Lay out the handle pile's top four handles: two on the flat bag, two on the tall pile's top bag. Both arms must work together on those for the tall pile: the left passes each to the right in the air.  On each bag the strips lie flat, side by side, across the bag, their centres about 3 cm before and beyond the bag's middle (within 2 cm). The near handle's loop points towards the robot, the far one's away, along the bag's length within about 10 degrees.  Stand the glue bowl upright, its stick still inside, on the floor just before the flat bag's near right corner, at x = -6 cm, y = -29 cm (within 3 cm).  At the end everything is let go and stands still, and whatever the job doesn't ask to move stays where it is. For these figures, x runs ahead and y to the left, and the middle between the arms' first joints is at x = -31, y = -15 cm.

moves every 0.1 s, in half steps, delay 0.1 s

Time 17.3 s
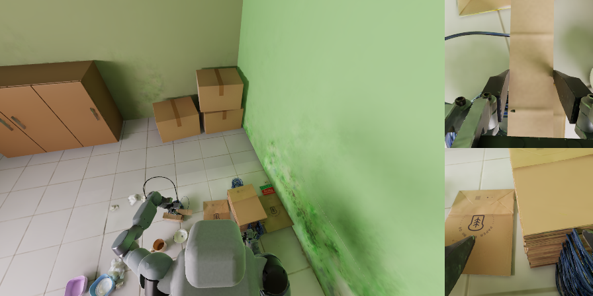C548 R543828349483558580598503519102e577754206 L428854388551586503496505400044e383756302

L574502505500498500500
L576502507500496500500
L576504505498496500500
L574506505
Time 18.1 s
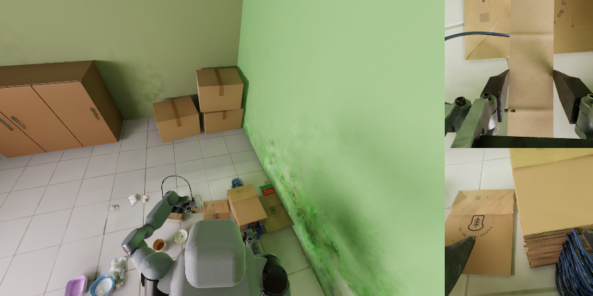C548 R543828349483558580598503519102e577754206 L455855391550586505502504400044e391762305

L572510508500496500500
L570512508500496500500
L570514506
L568522508500496500500
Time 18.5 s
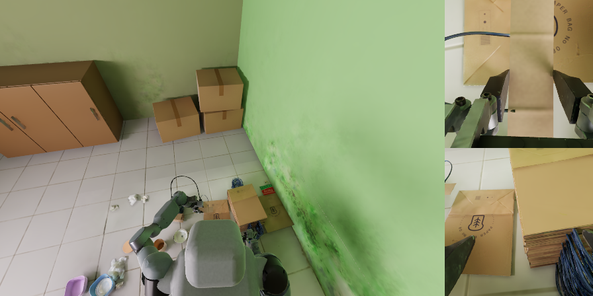C548 R543828349483558580598503519102e577754206 L471858393550586506506504400044e399766309

L564528508
L558538505498496500500
L552544505
L546550504498496500500
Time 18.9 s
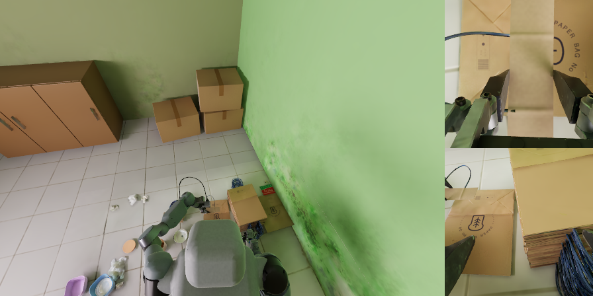C548 R543828349483558580598503519102e577754206 L482863395550586507508504400044e407769311

L544554504
L538560501
L532564501
L520562502
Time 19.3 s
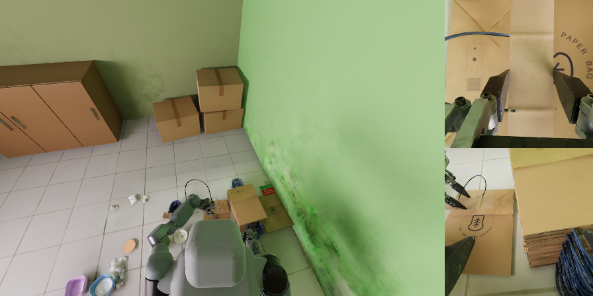C548 R543828349483558580598503519102e577754206 L492874396551586508510503401044e418772315

L512562501
L502550500
L498538496
L494520499500498502514
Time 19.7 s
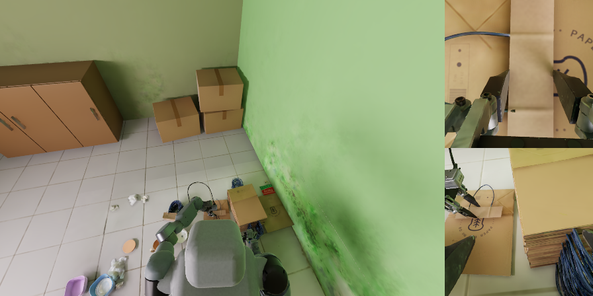C548 R543828349483558580598503519102e577754206 L495884396550586508510503401044e426773318

L498506498500500502513
L500478498500500500509
L496458496
L488442495500502500505e441488491
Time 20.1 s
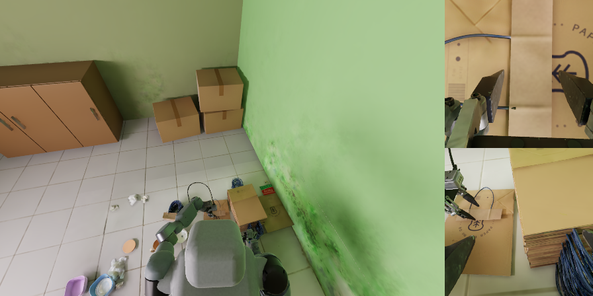C548 R543828349483558580598503519102e577754206 L493883396549587508511503401055e425773317

L485436491500502502505e437484490
L475440488501504506500
L473442486503506508500
L464450481503506510500
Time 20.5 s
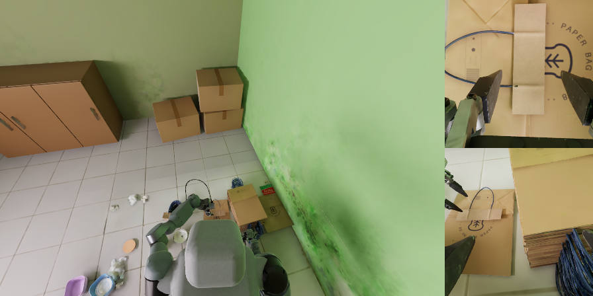C548 R543828349483558580598503519102e577754206 L487871395546588507510503401059e413770315

L460454480501506510500
L454460478501504512500
L451460482503504514500
L449464481503506514500
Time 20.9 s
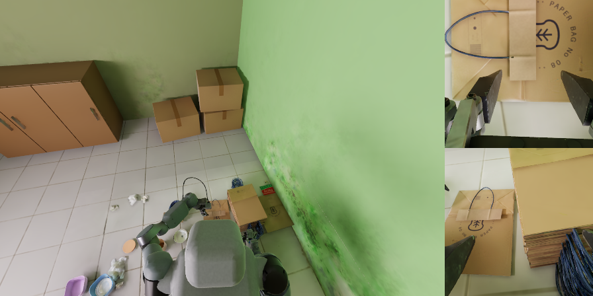C548 R543828349483558580598503519102e577754206 L477863391538592507508505400059e402766312

L449468483503506514500
L443472483503506516500
L441474485501506516500
L441478487501506516500
